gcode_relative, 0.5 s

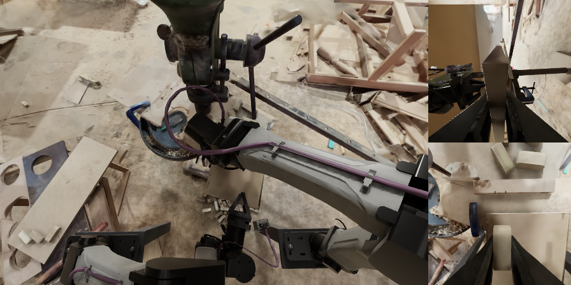R 277 -45 82, 31 -7 -95, -25 -97 -1, 23. L 136 -96 27, 97 -25 -4, -4 2 -100, 18. Camera 107 -3 612, 35 -1 -94, -1 -100 1

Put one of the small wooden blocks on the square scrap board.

T1 G91 G1 X-0.8 Y5.0 Z-19.5 A-0.5 B0.3 C0.0 S0.0
T2 G91 G1 X0.0 Y0.0 Z0.0 A0.0 B0.0 C0.0 S0.0
